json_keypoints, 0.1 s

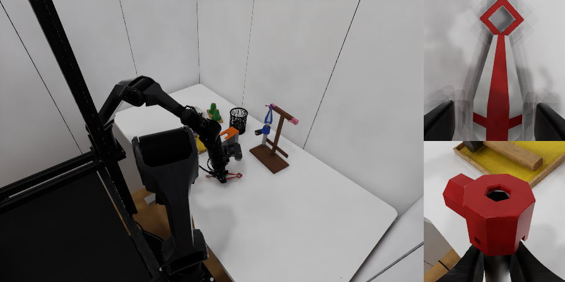R 139 -11 92, 46 74 -50, 73 -63 -27, 18. L 296 -95 22, 18 -13 -97, -58 -82 0, 53. Camera -83 -512 696, 46 59 -67, 79 -61 0
{"right": {"points": [84.1, -99.6, 151.6, 125.2, 0.7, 96.7, 152.5, -23.2, 86.6]}, "left": {"points": [273.5, -79.0, 138.6, 274.6, -124.3, 21.7, 316.5, -64.9, 21.6]}}

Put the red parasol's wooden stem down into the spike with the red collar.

{"right": {"points": [84.2, -99.5, 151.8, 131.5, -4.9, 94.3, 146.1, -17.6, 88.9]}, "left": {"points": [273.7, -78.8, 138.3, 274.9, -123.9, 21.4, 316.5, -64.9, 21.4]}}
